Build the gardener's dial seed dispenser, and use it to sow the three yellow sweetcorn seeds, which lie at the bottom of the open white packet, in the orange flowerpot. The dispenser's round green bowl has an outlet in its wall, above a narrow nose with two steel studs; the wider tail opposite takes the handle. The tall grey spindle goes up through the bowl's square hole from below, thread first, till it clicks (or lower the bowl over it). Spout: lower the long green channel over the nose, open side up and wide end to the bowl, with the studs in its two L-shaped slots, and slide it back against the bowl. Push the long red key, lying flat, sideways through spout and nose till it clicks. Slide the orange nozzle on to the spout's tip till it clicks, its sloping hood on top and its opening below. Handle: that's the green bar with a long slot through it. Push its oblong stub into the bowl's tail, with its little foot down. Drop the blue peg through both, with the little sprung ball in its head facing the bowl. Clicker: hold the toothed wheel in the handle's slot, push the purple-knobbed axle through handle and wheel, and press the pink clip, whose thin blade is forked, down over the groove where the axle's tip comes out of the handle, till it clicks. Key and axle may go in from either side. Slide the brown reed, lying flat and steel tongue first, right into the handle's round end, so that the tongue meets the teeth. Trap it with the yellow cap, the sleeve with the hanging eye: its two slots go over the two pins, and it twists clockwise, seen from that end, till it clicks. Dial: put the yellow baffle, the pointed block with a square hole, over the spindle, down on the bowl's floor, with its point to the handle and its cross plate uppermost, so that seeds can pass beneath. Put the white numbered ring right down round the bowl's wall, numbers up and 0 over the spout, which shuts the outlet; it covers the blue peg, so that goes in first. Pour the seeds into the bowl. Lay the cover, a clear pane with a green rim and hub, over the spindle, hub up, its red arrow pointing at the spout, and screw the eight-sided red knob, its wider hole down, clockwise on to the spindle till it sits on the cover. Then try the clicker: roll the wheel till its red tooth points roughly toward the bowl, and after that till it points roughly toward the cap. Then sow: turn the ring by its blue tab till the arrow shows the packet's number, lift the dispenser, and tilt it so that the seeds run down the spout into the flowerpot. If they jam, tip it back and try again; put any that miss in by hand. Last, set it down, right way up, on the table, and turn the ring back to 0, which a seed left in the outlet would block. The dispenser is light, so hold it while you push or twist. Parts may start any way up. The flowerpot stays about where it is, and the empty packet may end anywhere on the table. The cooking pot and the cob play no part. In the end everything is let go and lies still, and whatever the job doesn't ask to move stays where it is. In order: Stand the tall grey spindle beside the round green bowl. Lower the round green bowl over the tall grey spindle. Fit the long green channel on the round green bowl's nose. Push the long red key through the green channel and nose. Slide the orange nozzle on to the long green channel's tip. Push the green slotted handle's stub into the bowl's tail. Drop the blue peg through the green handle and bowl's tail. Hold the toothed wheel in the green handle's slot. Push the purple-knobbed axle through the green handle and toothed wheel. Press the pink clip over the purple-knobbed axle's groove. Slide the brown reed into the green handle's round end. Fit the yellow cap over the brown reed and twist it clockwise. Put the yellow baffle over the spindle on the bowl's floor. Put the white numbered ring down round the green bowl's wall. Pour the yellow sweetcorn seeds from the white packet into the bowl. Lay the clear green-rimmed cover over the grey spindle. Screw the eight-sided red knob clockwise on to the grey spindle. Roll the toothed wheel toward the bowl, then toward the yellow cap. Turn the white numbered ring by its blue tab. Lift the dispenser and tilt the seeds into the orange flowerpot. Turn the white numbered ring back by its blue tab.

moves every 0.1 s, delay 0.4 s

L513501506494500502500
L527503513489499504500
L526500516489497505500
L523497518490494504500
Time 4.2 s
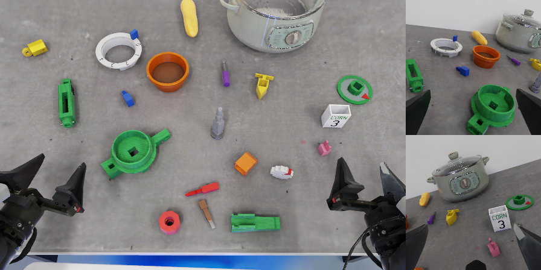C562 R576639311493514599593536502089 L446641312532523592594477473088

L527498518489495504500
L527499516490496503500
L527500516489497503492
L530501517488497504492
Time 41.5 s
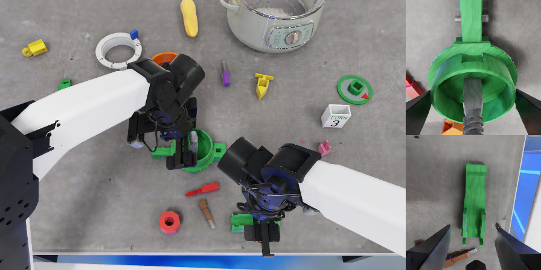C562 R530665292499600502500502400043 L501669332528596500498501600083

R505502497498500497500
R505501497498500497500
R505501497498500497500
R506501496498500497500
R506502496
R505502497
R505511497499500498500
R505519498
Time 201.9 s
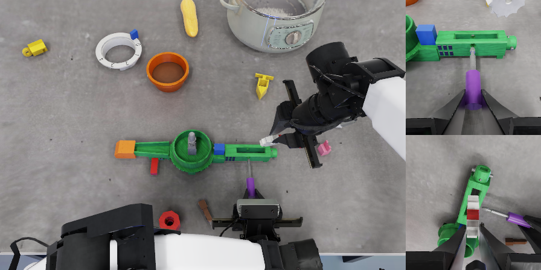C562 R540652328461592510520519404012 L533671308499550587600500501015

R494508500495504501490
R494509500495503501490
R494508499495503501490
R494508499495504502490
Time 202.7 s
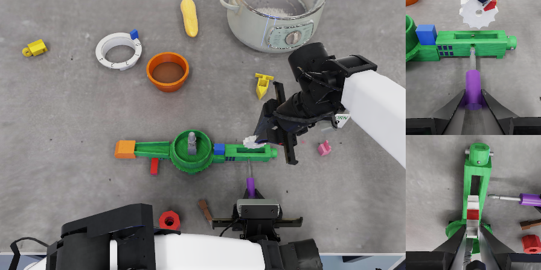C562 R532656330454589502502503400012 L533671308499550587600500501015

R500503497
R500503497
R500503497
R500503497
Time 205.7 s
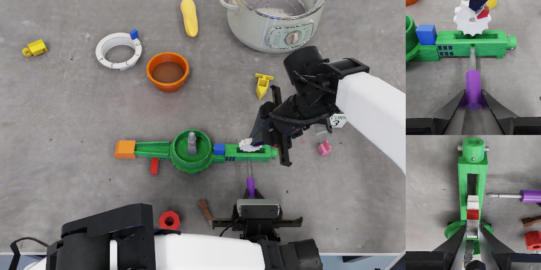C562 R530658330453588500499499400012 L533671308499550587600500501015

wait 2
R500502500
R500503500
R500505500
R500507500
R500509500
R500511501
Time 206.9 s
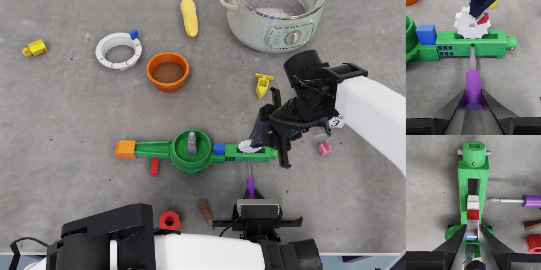C562 R531661330452588501499500400012 L533671308499550587600500501015

R500509500
R500510500
R500507500
R500504500
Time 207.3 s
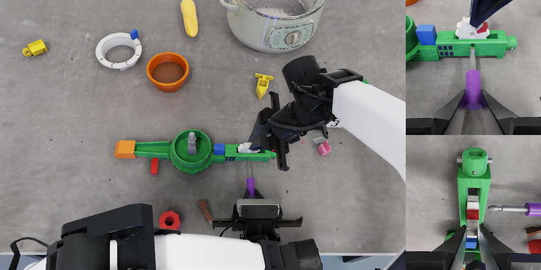C562 R531664330452588501499500400012 L533671308499550587600500501015

hold
hold
hold
hold
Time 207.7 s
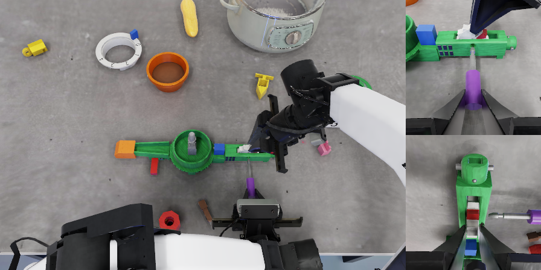C562 R531666330452588501499500400012 L533671308499550587600500501015

hold
L499501501
L499501502501500499490
L499500505
L500500507
L500500509
L500501509
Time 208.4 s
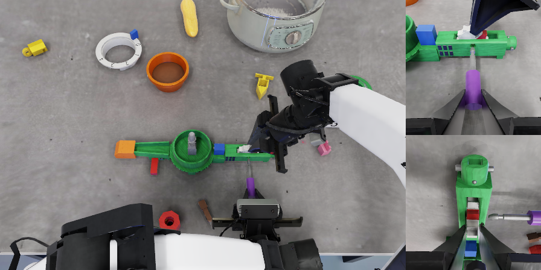C562 R531667330452588500499500400012 L533671309499550587600500501015

L499501511
L499500512
L499500512
L499500513
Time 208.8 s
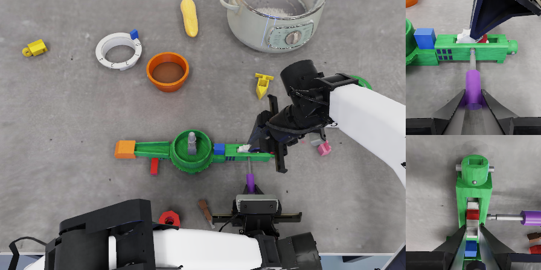C562 R530667330452588501499500400012 L533671311499549587600499501015

L500500508
L500500507
L500500507
L500500509
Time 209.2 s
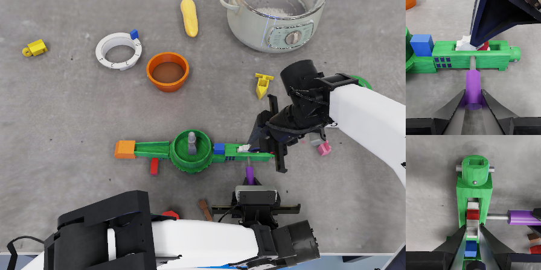C562 R530667330452588501499500400012 L533672315499549587600499501015

L500500509
L500500508
L500500509
L500500506
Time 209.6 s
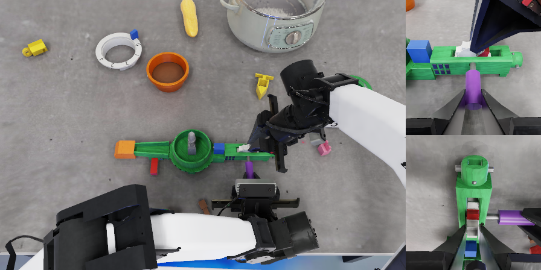C562 R530667330452588501499500400012 L533672318499549587600500501015

L500500503
hold
hold
hold
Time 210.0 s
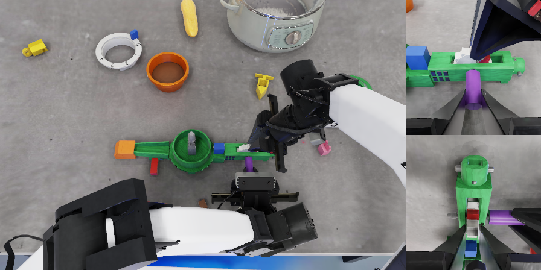C562 R530667330452588501499500400012 L533671321499550587600500501015

hold
hold
R500500500500500500514
R500500500500500500510
R500499500500500500507
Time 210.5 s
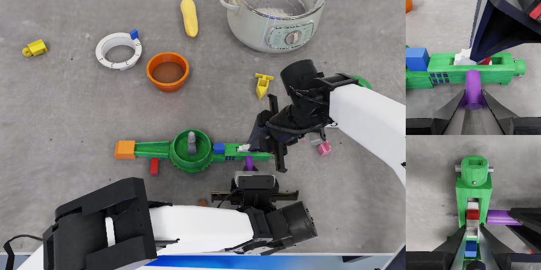C562 R530667330452588501499500400012 L533671321499550587600499501016

hold
hold
hold
L500500500500500501514
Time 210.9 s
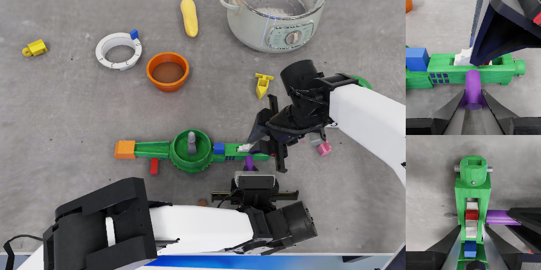C562 R531667330452588501499500400021 L533671321499549587600499501016

L500500500500500501510
L500500500500500500507
L501503499
L501503499
L501503498
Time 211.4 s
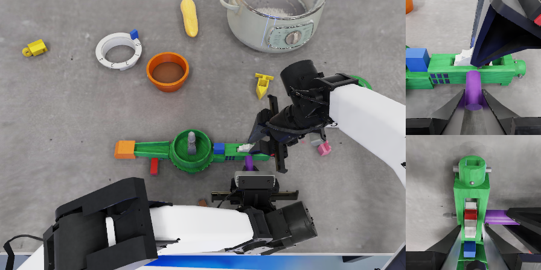C562 R531667330452588500499500400021 L533671321499549587600499501017

R509488501499501499500 L499495486498503501500
R517475501498503499500 L498486474498504501500
R524478501494508496500 L494478479498511503500
R525488500490512493500 L488478491499517504500
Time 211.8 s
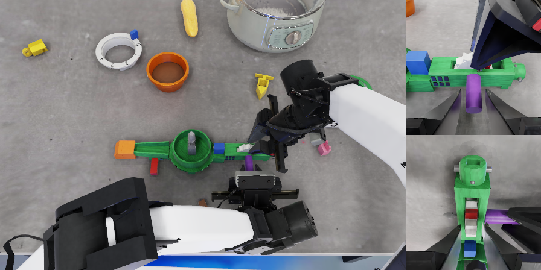C562 R531667330452588501499500400021 L533671322499548588600499502025

R524497499487515491500 L486480505499520505500
R524499499487516490500 L490480509499522505500
R523501499487517490500 L492482510500524505500
R522502500487517490500 L492482510502524505500
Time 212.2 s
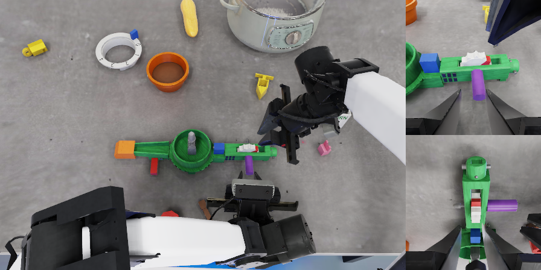C562 R536659332454589501493497400021 L530664316504547588600502494025

R522503500487517490500 L492482510503525505500
R521502499488517490500 L493480510504525505500
R521502499489518489500 L493479510505525504500
R521502499489518489500 L493480509505525504500
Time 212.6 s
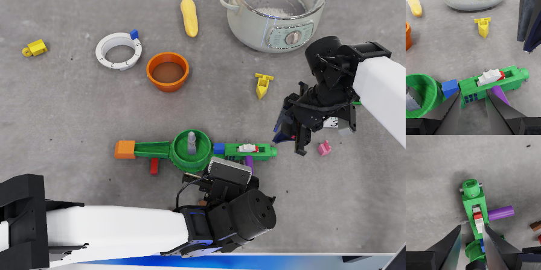C562 R543658333462592497476487404021 L524657319519547586596508475025

R522503500490518489500 L493480509506524503500
R522503499490518489500 L493480508507525503500
R522502499491518488500 L492479507508525503500
R521502499491519488500 L492478506509525503500
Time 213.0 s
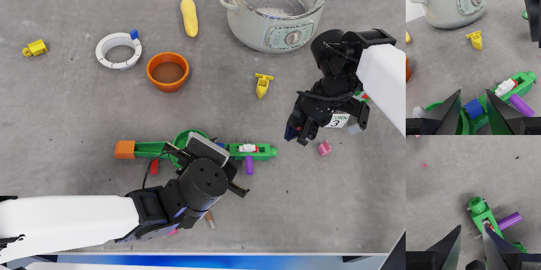C562 R550658334473596491453479414021 L517649325539544581584517449025

R522502499491519488500 L493478506509525502500
R522503498492519488500 L493478505510525501500
R522502498492518488500 L492479504510524501504
R521501498493518488500 L492478504511524501500
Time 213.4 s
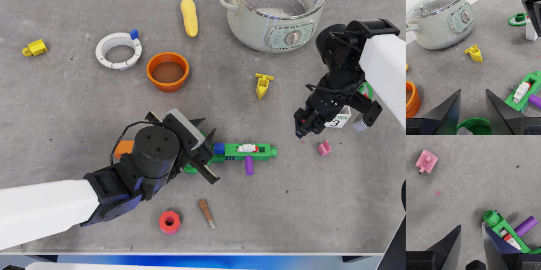C562 R557658336484598487434479428021 L510642331556539573569527433025

R521502498493519487500 L492476504512524500500
R521502498494519487500 L491476503512524499500
R521502498494518487500 L491476503513524499500
R522501498495518487500 L490477503513523499500
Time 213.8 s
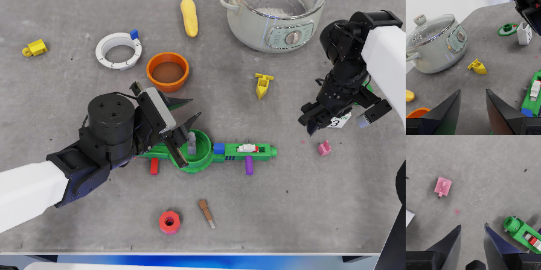C562 R564659338494598482417485446021 L504635336571533563551538423027

R515501496496512491500 L497484498508517499500
R507501494497506496500 L497486496507515498500
R502501494497502499500 L496485498507515498500
R501501495497502499500 L494484499508515498500
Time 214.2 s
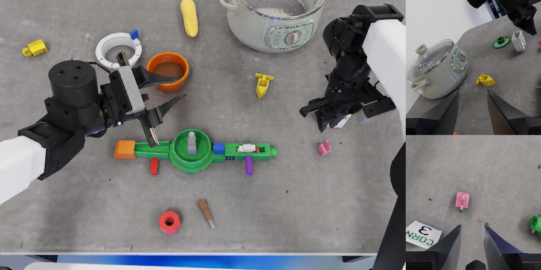C562 R570659339503598479407495463021 L498628340582526551535549420028

R501501495497501500500 L499489495505512498500
R501501495497501500500 L499492494504511498500
R501501495 L499491495504510498500
R501501495 L498490496504510498500
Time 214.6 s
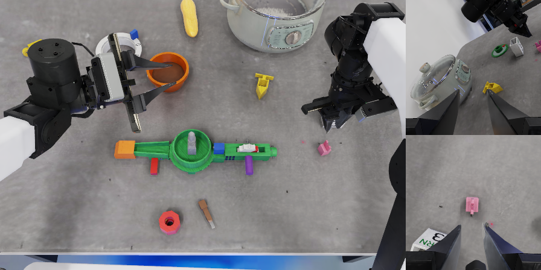C562 R574659339508597477404501472021 L494622344589519540523559422028

R501501495 L499491495503509498500
R501501495 L499491495503509498500
R501501495 L499491494503509498500
R501501496 L499492494503509498500
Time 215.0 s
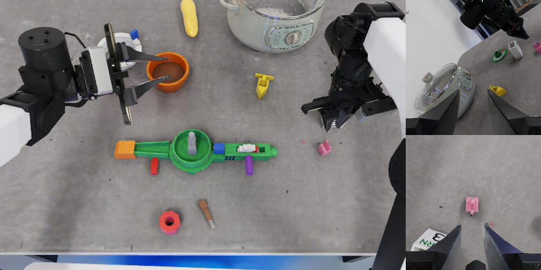C562 R574659339508597477404501472021 L492620345592517534517563424028

R500501498 L501494493501508498500
L502496493500506498500
L503497492499505498500
L502496492499505498500
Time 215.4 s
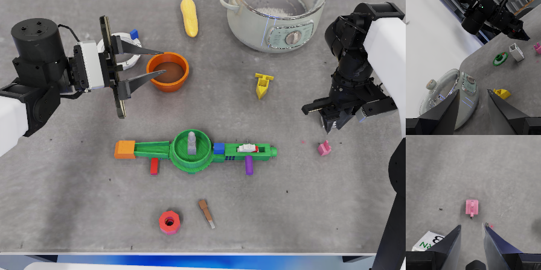C562 R574659339508597475404501473021 L491618347594514531514566426028

L503498492499505499500
L503498492499505499500
L503498492499505499500
L503497492499505499500
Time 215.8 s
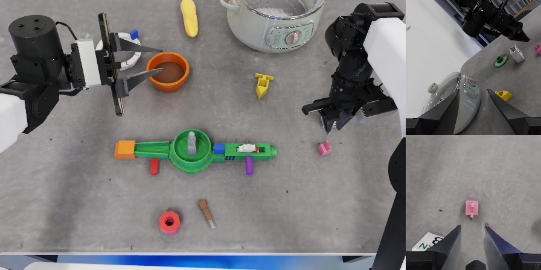C562 R574659338508596475404501473021 L490617347595513529513568428028

L503498492498505499500
L503497492499505498500
L503497492499505498500
L503497492499505498500
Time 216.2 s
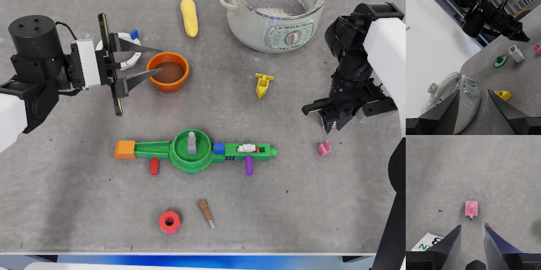C562 R574659338508596474404501473021 L490617347595513529513568428028

L503499492498505499500
L503499492498504499500
L502498492498504499500
L502498492499504499500
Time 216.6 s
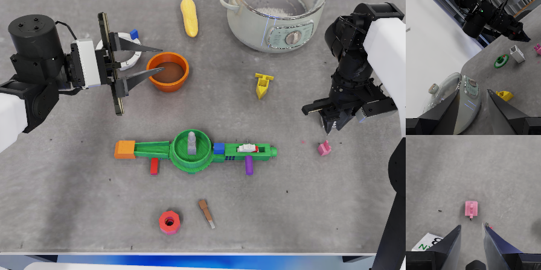C562 R574659338508596474404501473021 L490617347595513529513568428028

L502498492498504499500
L503499492498504499500
R501509497 L503499493498504499500
R502517495 L503499493499504499500
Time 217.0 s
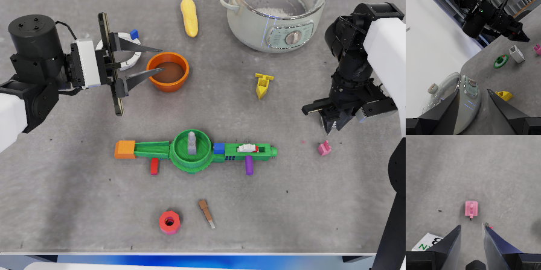C562 R574659338508596474404501473021 L490617347595513528512568428028

R501516498 L503499493499504499500
R501512502 L503498493499504499500
R501510502 L503498493499504499500
R501509501 L503499493499504499500
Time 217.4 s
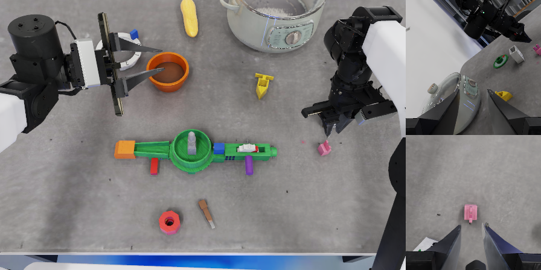C562 R574662337508596472404500473021 L490617347595513528512568428028

R500507501 L503499493499504499500
R500504502 L503498493499504499500
R500504502 L503498493499504499500
R500504502 L503499493498504499500
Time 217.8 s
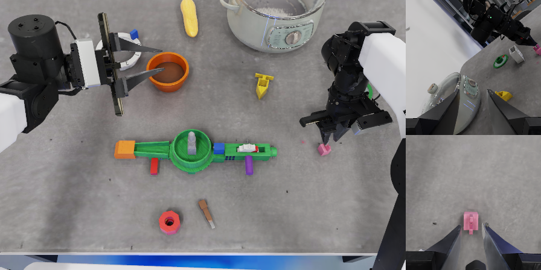C562 R575667335508596472404500474021 L490617347595513528512568428028

R500506501 L503499493498504499500
R501505502 L503498493499504499500
R500502502502500500480 L503498493499504499500
R500500503502499500480 L503498493499504499500
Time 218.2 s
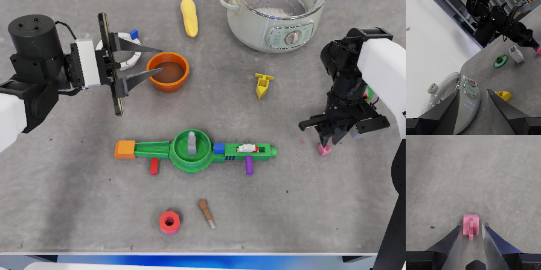C562 R575670335508596473404500474021 L490617347595513528512568428028

R500499503502499500491 L503498493499504499500
R500498503 L503498493499504499500
R500498503 L503498493499504498500
R500499502 L503498493499504499500
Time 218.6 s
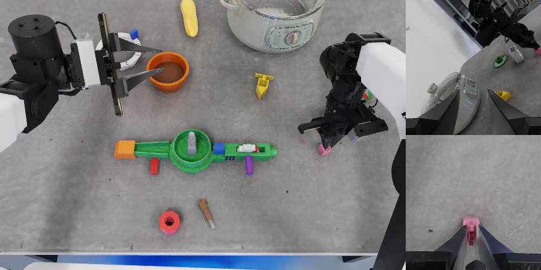C562 R575672334508596473404500474006 L490617347595513528512568427028

R500499502 L502499495499503499500
R500498503 L501500496
R500499502 L501499497
R500499502 L501499497
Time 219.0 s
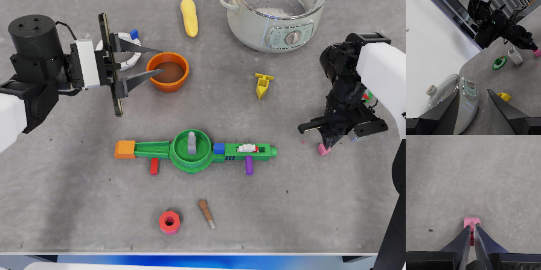C562 R575672334508596473404501474003 L490617346595513527512568427028

R500498503 L501499497
R500498503 L501498497
R500498502 L501498497
R500499502 L501498497
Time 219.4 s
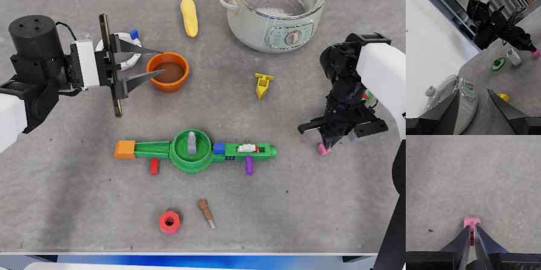C562 R575672334508596473404501474004 L490617346596513526511567427028

R500499502 L501498497
R500499502 L501499497
R500499502 L501499498
R500499502
R500498502
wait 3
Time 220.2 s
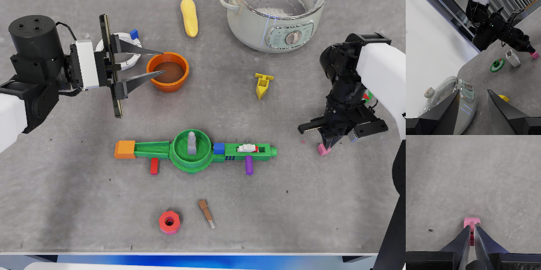C562 R575672334508596473404501474004 L491617345596512525511567427028

hold
R499485500
R497470500500500501497
R497475498
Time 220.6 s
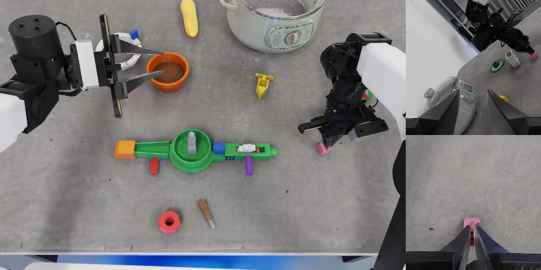C562 R575672335508596474404501474004 L491617345596512525511567427028

R487479497498498507497
R477478499498496513497
R476479501499497513497
R473482500500497514497
R469482501502496516497
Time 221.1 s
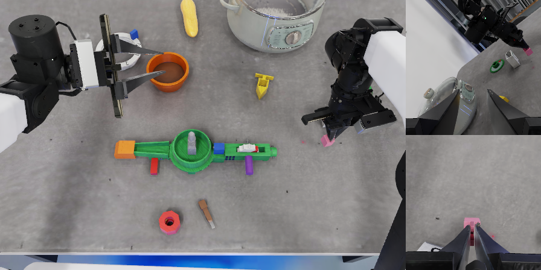C562 R574663336507597476404500473004 L491617345596512525511567426028

R476487501502497513497
R475485502503497514497
R471482504504497517497
R476485503503497513497
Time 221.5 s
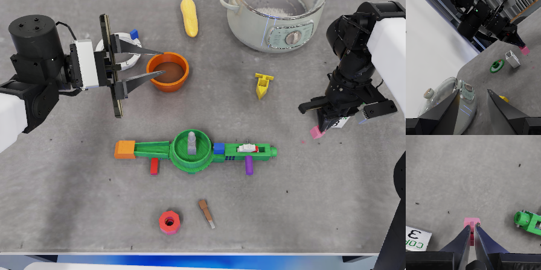C562 R566656337493597478406486469004 L491617345596512525511567426028

R475485503503497513497
R470483503503497516497
R475486502502498514497
R474484504503497514497
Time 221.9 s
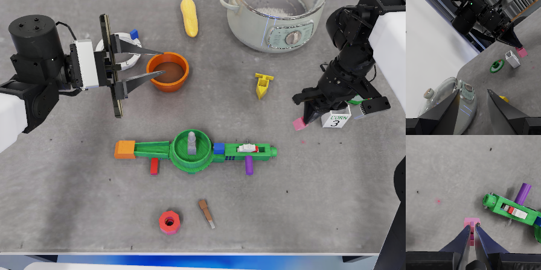C562 R557650339477596482411471463004 L491617345596512525510567426028

R470481506504497515497
R473484504503497514497
R473485504502497514497
R470483506502496515497
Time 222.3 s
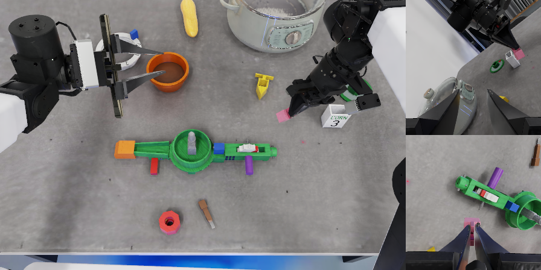C562 R548644340462591484418459459004 L491617345596512525510567426028

R472484505502496514497
R472484504502496514497
R470481505502496515497
R471483504502496514497
